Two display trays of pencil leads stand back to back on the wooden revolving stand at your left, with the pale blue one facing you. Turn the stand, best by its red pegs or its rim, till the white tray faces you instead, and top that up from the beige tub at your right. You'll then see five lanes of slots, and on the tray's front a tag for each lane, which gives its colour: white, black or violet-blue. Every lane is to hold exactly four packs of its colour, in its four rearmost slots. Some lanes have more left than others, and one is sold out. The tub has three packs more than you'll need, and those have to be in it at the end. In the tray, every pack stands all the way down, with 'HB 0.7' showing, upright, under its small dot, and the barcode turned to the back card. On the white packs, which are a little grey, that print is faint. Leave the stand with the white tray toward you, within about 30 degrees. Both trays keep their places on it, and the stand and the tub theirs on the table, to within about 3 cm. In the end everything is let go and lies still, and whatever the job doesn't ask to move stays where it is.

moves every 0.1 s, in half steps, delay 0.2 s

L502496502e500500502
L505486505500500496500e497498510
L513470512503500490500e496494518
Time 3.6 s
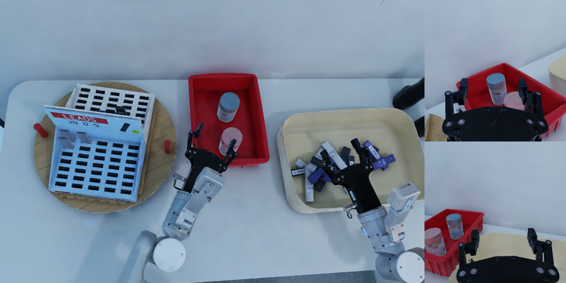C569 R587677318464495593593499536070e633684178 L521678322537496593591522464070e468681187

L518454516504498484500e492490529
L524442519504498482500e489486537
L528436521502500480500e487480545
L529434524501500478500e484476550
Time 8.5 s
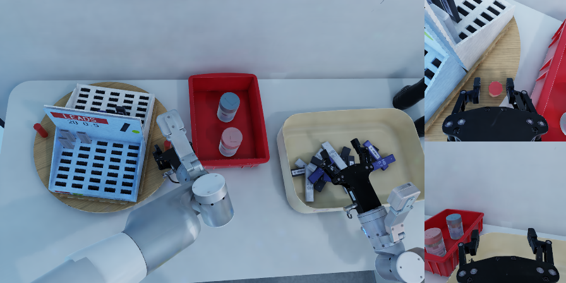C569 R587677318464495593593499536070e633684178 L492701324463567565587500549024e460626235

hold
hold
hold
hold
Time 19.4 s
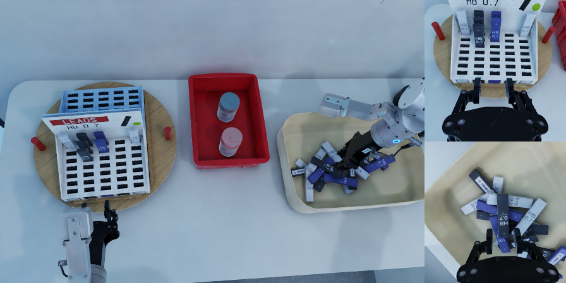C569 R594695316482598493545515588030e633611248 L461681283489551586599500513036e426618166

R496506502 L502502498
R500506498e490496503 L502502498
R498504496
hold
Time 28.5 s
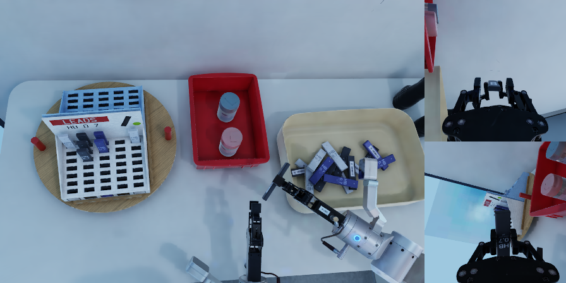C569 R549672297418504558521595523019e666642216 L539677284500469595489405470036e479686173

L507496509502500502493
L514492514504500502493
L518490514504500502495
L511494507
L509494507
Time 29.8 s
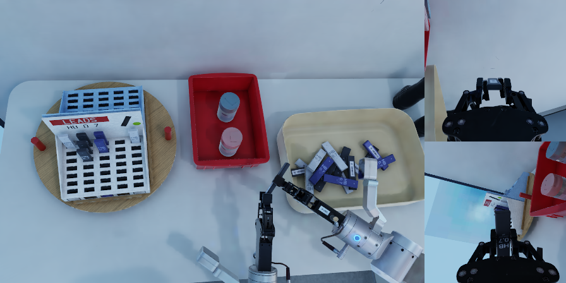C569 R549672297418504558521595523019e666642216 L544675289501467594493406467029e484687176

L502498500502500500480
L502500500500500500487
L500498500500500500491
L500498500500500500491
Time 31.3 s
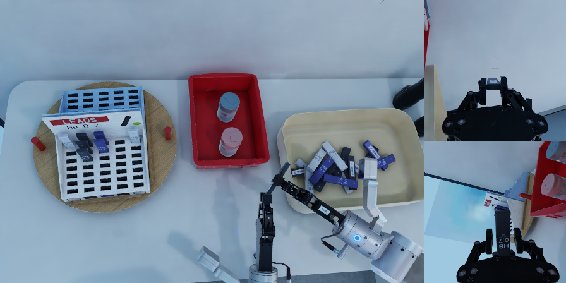C569 R549672297418504558521595523031e666641215 L545675289501467594493406467019e483687176

hold
R524498483 L486506484500502502490
R548498466 L472512468500502504490
R552502468 L472518468
R557506479506492487500 L463510487488504515490
R566506486511484477500 L451502502481506526490
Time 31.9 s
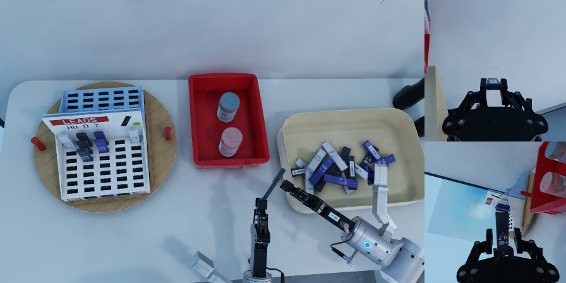C569 R557672292417505556522595524031e671637210 L540677284503469595496405469019e475684174

R568502508514482471500e524468471 L441488507482508532490e399458504
R558502521516480470500e512478487 L444488509482508532490e407452505
R551502526516480472500 L444488513482508532490
R551502528516480472500 L446486514482508534490
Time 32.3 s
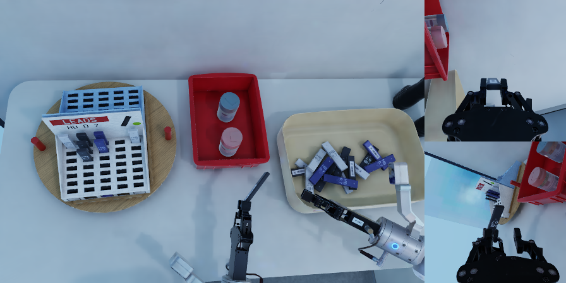C569 R567674291412517544535586536031e674632207 L530677286513486598515402484019e459676174

R549498528518478472500 L446484516484508534490
R549498528518478472500 L446482516484508532490
R545498528516480472500 L444484515482508532490
R543498527516480472500 L444484515482508532490
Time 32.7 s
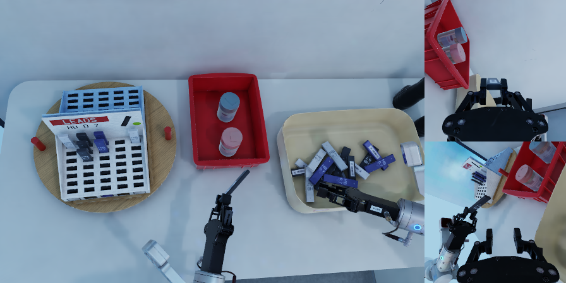C569 R577676294410532531544574551031e674629209 L519676289520504598536407496019e444664177

R543498525516478472500 L444484515484508534490
R543500525516478472500 L444484515484508534490
R543498527518478472500 L444482515482508534490
R543498525516478472500 L444482517482508532490
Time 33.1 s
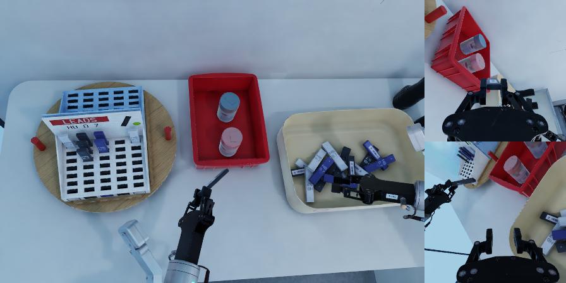C569 R584678297414546521548560564031e673627213 L510675291523521595554416505019e435651178

R543498525516478472500 L444480517484508532490
R541500525516478472500 L442482517484506534490
R541500525516478472500 L444480517484506534490
R541498525516478472500 L443480519484506532490
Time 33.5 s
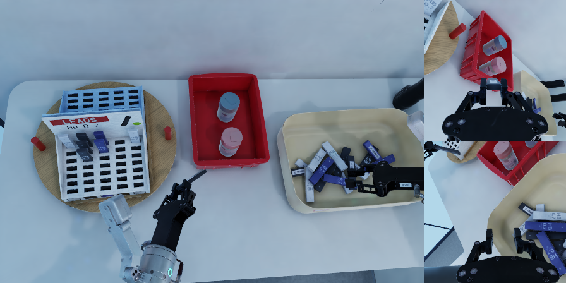C569 R593680301422562513546542578031e670623218 L500674293522540589572432513019e429639179

R541498525516478472500 L441482521484506532490
R542500523516476472500 L439482521482506532490
R544500523516476472500 L441480521484506530490
R544500523516478472500 L443478521484506530490
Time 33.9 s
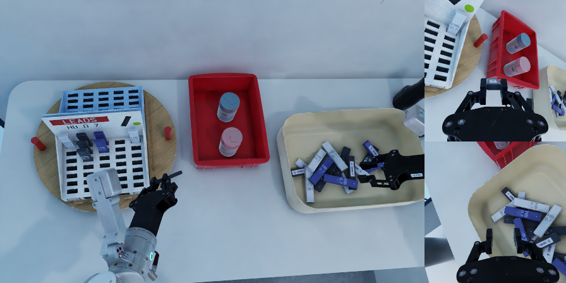C569 R602681305435576507539525589031e666619224 L489673296515558580587453517019e428634182

R542500523516478472500 L447484520482506530490
R540502521516476472500 L451480522484506528490
R538504521516476472500 L457484525487506525490
R536506518514478469500 L460490527485506522490
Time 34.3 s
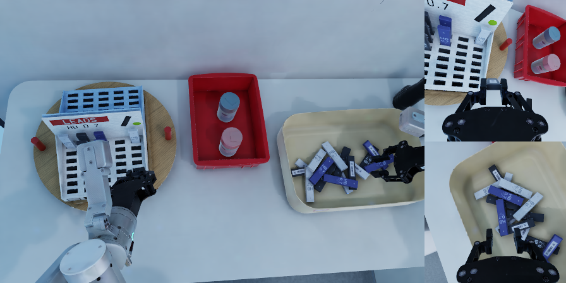C569 R611683309451587506526508596031e663615228 L478671299505570571596476517019e429634188

R532510516514478469500 L470496531486506518490
R529512514516476472500 L478496536488504513490
R527518511516476472500 L484502536491502509490e515496546
R525520509514476471500e491476505 L487504537491502507490e513490544
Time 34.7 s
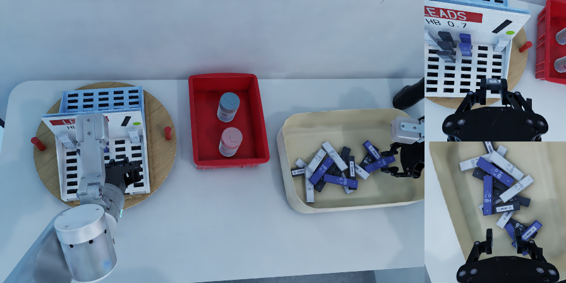C569 R619686312469595509510494599031e661612230 L471671304497577563598491515019e432635196

R519522508514476471500e491474507 L490504535491502505490
R521522509514476471500 L492502535494502503490
R518522504513476473500 L496506532496502503490
R516524504511478475500 L496506530496500503490
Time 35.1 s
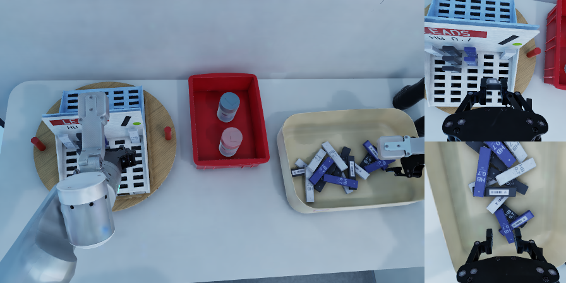C569 R624691314487598515491484598031e660609231 L468672311495581559599496514019e434635204

R512522501511482477500 L497508528494500501490e511480529
R510520503511482479500 L495506526494502501490e507474527
R504512500505490489500 L492498517
R504510500505492491500 L496496514
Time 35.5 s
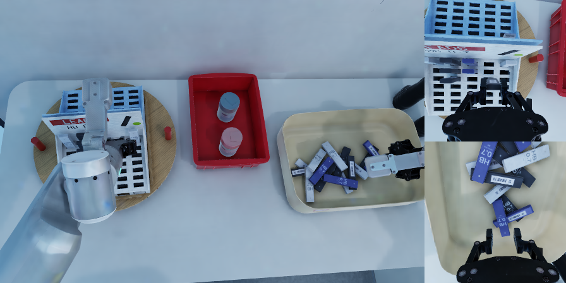C569 R627696315502597522474479594031e660608231 L468674316495583555599498513019e437634209

R508510503507490489500 L498504514498500502490
R506510501503490490500 L499504512
R506508503503492490500e496492503 L499502512498500502490e503480512
R505508505505492489500 L497502512496500503490e502476514
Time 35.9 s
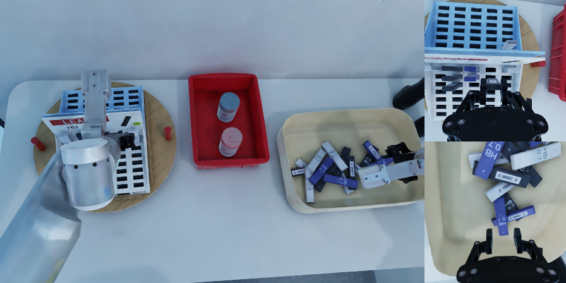C569 R628699315507596526467478592031e659608231 L467674318494584555599498514019e438632212

R506506503505494491500 L493498511
R504506502505494493500 L497498512
R506506503505492491500 L499504510
R504504500503494494500 L499504506
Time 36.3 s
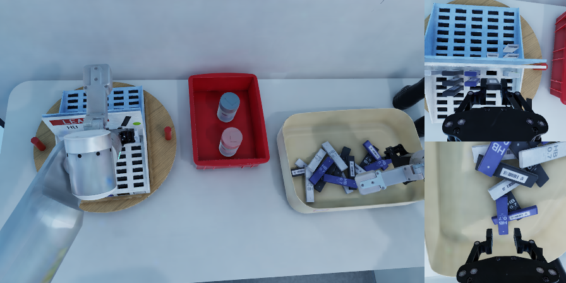C569 R630701315512595530460477589031e659607232 L467675321493584553599500514019e439629214

Le500488504
R500496502 Le498488502
R500496502 L496498500
hold
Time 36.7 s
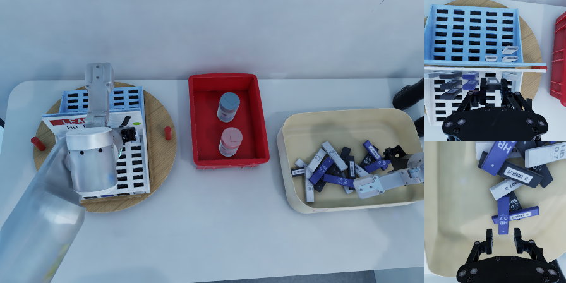C569 R630701315513594530458478588031e659607232 L467676321493585553599500513019e439629215

hold
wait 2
R502506502
R503510504
R503514504
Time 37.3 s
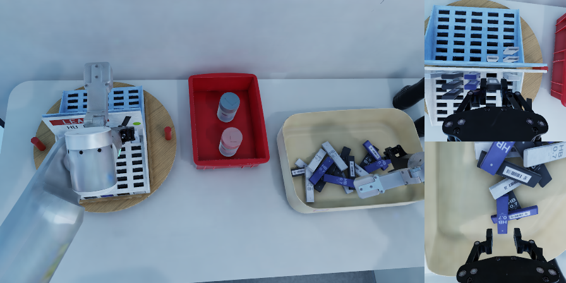C569 R630701316513594531458477588031e658607232 L467675321493585553599500513019e439628215

R503516504 L499502506498500500490
R503516504 L497504510
R504516502498502500500 L499504510e505486511
R502516502 L499506508e503484508
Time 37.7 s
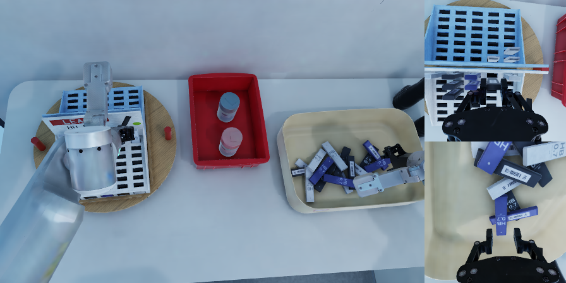C569 R631703317513594531458477588031e658608233 L466676322493585552599500514019e439628215

R502518502 L497504508
R500516502 L495502507
R500516502496500502500 L500506504
R500518502 L502508502
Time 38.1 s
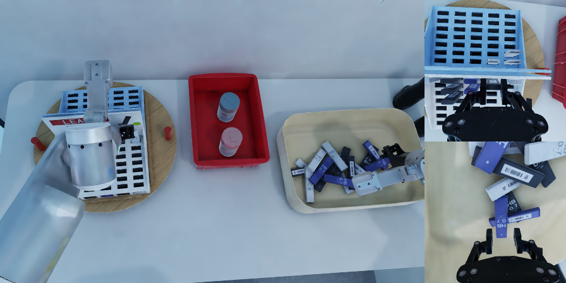C569 R631705318514594531459477588031e657609234 L466677323493585552599500514019e440627216

R502516502 L502510502
R498516500 L502512500
R496516502 L500514500e502492502
R496516500 L500514500e500490504
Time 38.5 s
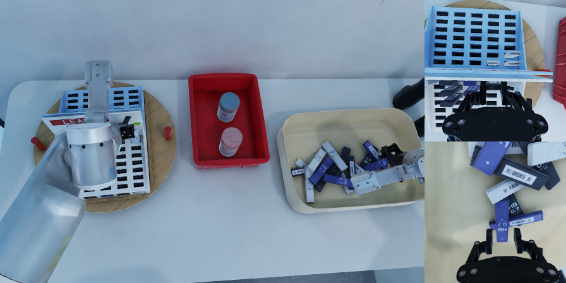C569 R632708319513595530459478588031e656610235 L466678324493585552599500514019e440627217

R496516500 L498510500
R498518502 L498510502
R498516502 L498512502
R496516500 L498516500
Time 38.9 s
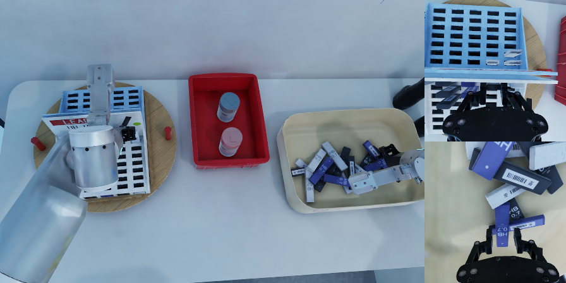C569 R631710319513595530459478588031e655612235 L466681324493585552599500513019e440626216

R496516500 L500516500
R496512500 L500512500
R498506498 L500512500
R498504498 L502512500
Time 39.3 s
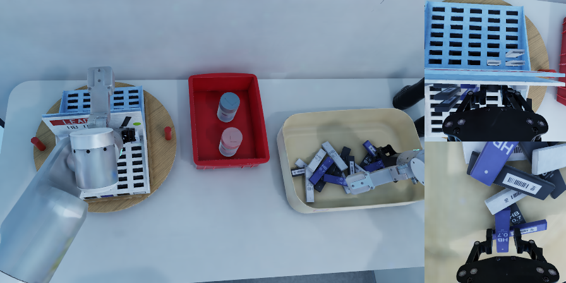C569 R631712319513595529459478588031e654613236 L466683324493585552599500514019e440627216

R498504498 L502514500
R498504498 L500514500
R498504498 L500510500
R500500500 L500500500
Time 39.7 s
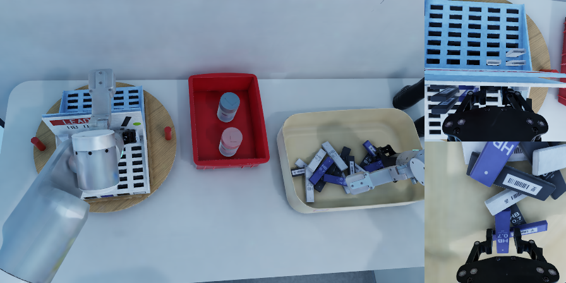C569 R631713319513595529459478588031e654613236 L466685324493585553599500513019e440627216

R500500500
hold
hold
R500504500 L500502500500500500514
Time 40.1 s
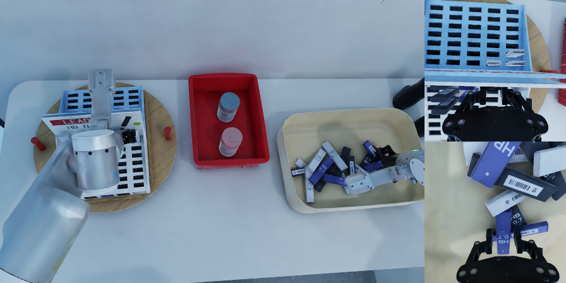C569 R631713319513595529459478588031e654613236 L466685324493585553599500514019e440627216

R500506502 L500502500500500500508
R500506502 L500500500500500500505
hold
R498502500500500500479
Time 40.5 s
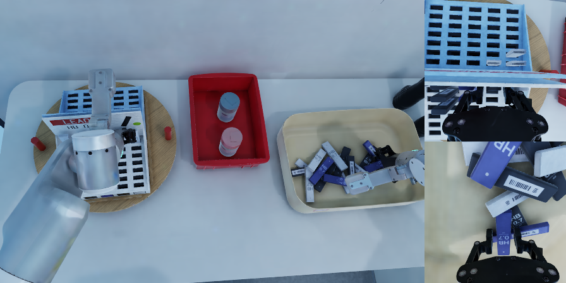C569 R631714320513595529459478589031e654613236 L466685324493585552599500514027e440627216

R498500500500500500479
R498500500500500500486
R500500500500500500492
R500500500500500500492
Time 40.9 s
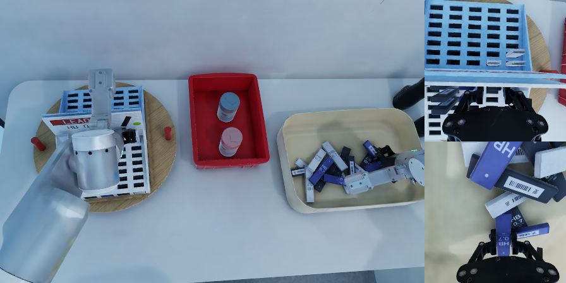C569 R631714319513595529459479589019e654613237 L466685324493585552599500514027e440627216

R500500500500500500492
hold
hold
hold
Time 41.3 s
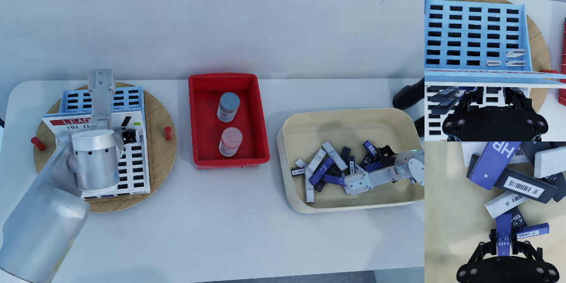C569 R631714319513595529459479589019e654613236 L466685324493585552599500514027e440627216

hold
R498470496 L501478490
R497440494 L505456478502500498500
R492424499499506508490 L507446463511500495500
R490428501494512515490 L508452447515498492500
R494448501494510513490 L504472452511498493500
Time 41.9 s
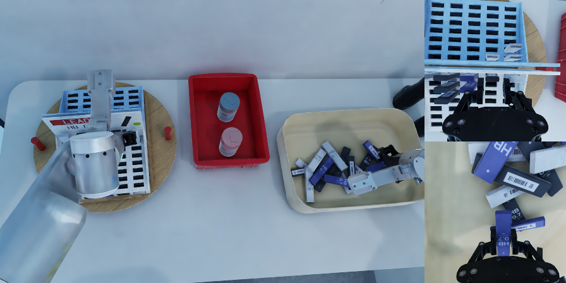C569 R629704317510596526462480590019e655610235 L468677318495583556599497514027e436626211

R494456503494512517490 L508476451511498493500
R488458499489516525490 L515472443515498490500
R495466505494514517490 L509478455511498493500
R493466505494514519490 L521486458512498487509
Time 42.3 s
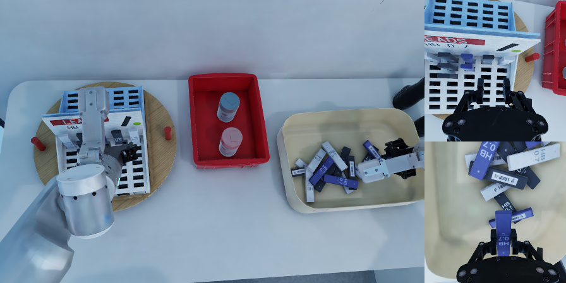C569 R627697317500598519472482594019e657608234 L470672309499578562598490514027e431624201

R484460498487518527490 L542484455517496480509
R494470503492514517490 L529492463510498485506
R490474501492514517490 L539500475510498483500
R475470493487518525490 L557500481515496476500
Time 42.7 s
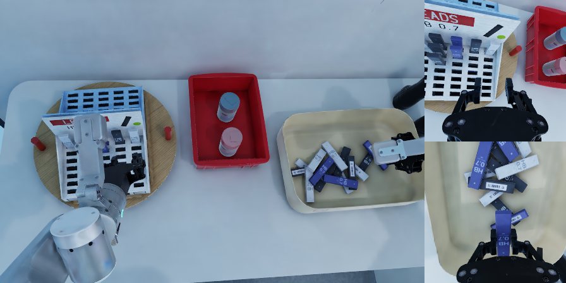C569 R625690317488598514484484597019e657607234 L476670302505572569597479515035e428623191

R470466494486522529490 L571508478515498474500
R467472492486522531490e496492502 L569512482513498473500
R463478489484522530490e498494502 L568514484513498473500
R465478492487520527490 L566514484513498475500
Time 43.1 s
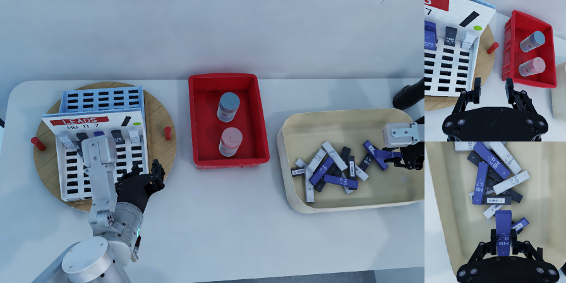C569 R617685315468595507501493600019e657608234 L489669299516562577590459514035e427624188

R453482490486520529490 L568516484511498475500
R452490484484522530490 L568514484511498475500
R450494482484522530490 L566512486511498475500
R450494482484520530490 L564514484511500477500
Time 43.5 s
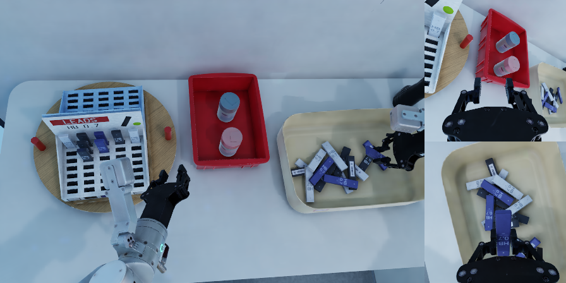C569 R607680313450587503516506599019e657609233 L501670298523549584581443511035e428627189

R448494482484520530490 L562514485511500477500
R450494482484522530490 L560514485509498477500
R450494480484520528490e514516486 L558512487509498479500
R450496480484520528490e514516486 L558510487509500479500
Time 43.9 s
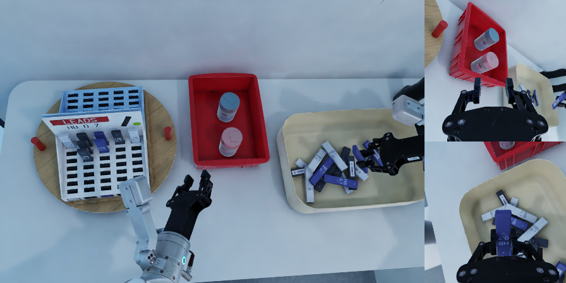C569 R596678310432574504528521594019e660613231 L512671296529537588570429507035e430633192

R452496482484518528490 L554510488511500477500
R456496481484518528490 L550512490511498477500
R458496483484520528490 L548514490511498477500
R458496483482520528490 L548512490511498477500
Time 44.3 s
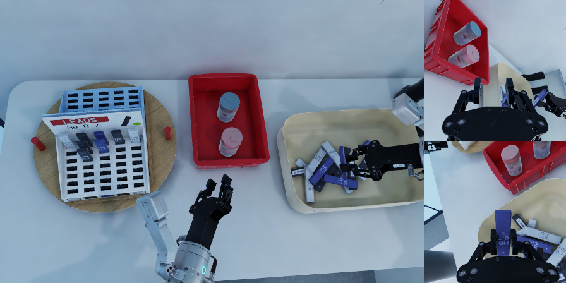C569 R585676307419558508535537586019e663617228 L523672294532524591558419501035e434641196

R460498483482520528490 L544512489511498475500
R462498483484520528490 L544512489511498473500
R466498484484520530490 L539512491511496473500
R470498484484520530490 L537512492511496473500
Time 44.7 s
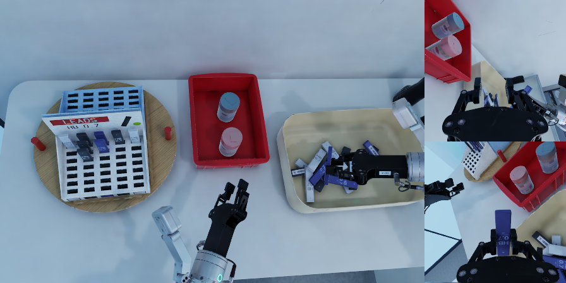C569 R575673304409539516537557574019e666623224 L532672292534507594541409492035e440652198

R473502487484520530490 L535512492513496473500
R475502487484520530490 L531510494514496471500
R477502487482520528490 L529510493511496473500
R479502487482520530490 L527510495511496473500
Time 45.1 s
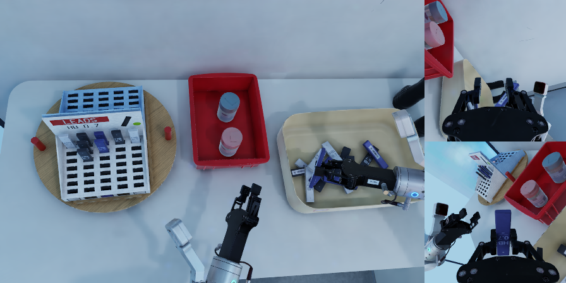C569 R570672303406522526534570563019e668628221 L538673291532492594525405484035e447662197

R479500489484520530490e505538478 L525508497513496475500e554558470
R479504489484520528490e503540478 L523510497511496477500e556556467
R481502490484520528490 L521510496509496479500
R483504488485516526490 L519510496506498481500
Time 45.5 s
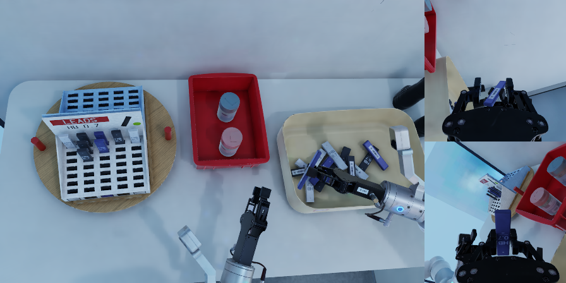C569 R565671302408505538525583550019e668633217 L543673290527477593509404474035e456672193

R485504490490510517490 L512506497503498488500
R485502492492510515490 L508506499503498490500
R487496494492512519490 L510500499508498487500
R487500492492508515490 L508504499505498491500
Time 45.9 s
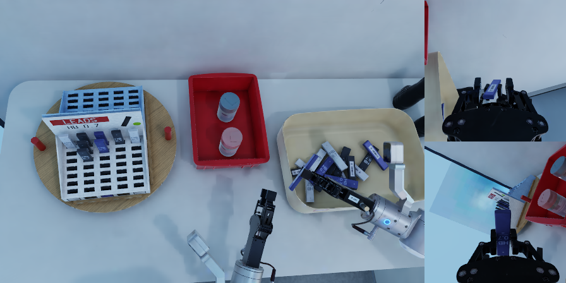C569 R563670301412495548517590541019e668638215 L546674290523471593499405470035e464678190

R489502493492508513490 L508504499503498492500
R488498497492510515490 L508502499505498491500
R491500495495506509490 L508502501503500492500e524512489
R495500495e499512492 L504504500
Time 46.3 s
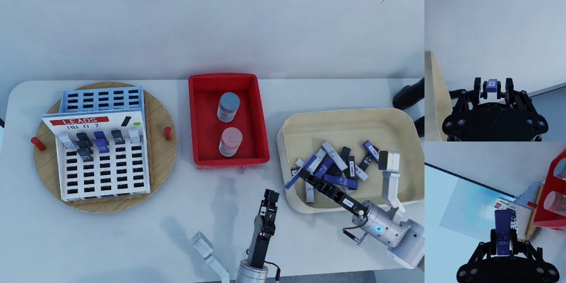C569 R560670300417488555509594534019e667641214 L548674289520465591492406466035e469680188

Re501508494
hold
hold
hold
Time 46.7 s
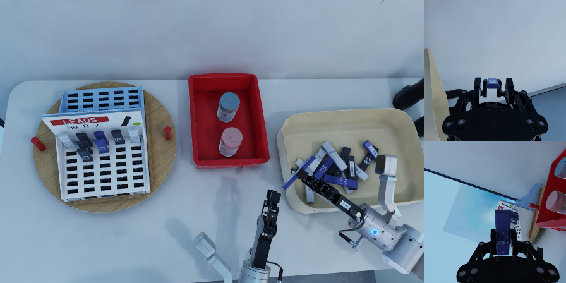C569 R560670300418488555509594534019e667643214 L548675289520465591491406466035e471682188

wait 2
L509498507500500500494
L517494512500500500494
L519490512502500500495
L511492507
L509496505
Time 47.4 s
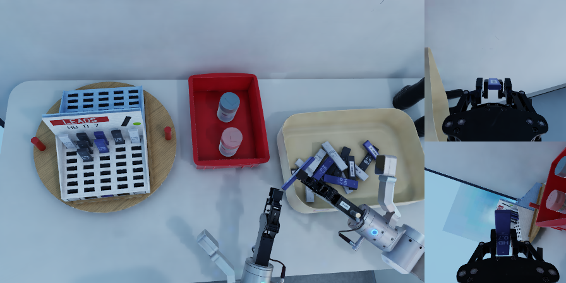C569 R560670300418488555509594534019e667643214 L551674291520465591491406466029e472682189

L511496505
L513494508
L513492508
L513492508
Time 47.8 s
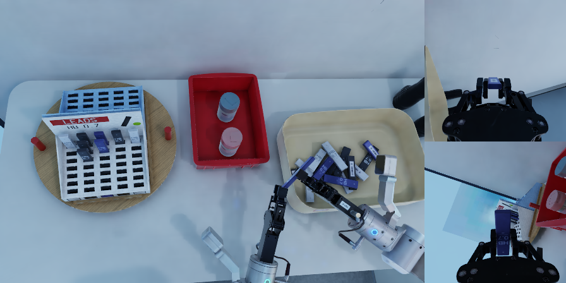C569 R560670300418488555509594534019e667643214 L553673292520465591492406466029e474682190

L507496505
L502498502
L500498500502498500480
L500498500502498500480
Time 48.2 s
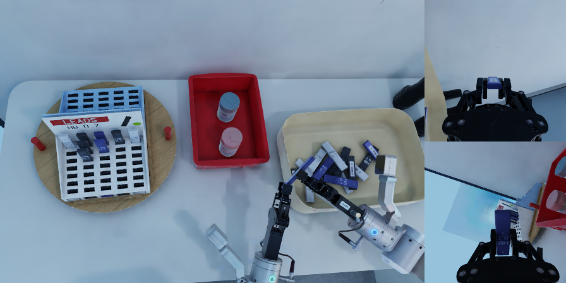C569 R560670300418488555509594534019e667643214 L554673293520465591492406466029e476682192

L500498500500500500487
L500500500500500500491
L500500500500500500491
L500500500500500500491
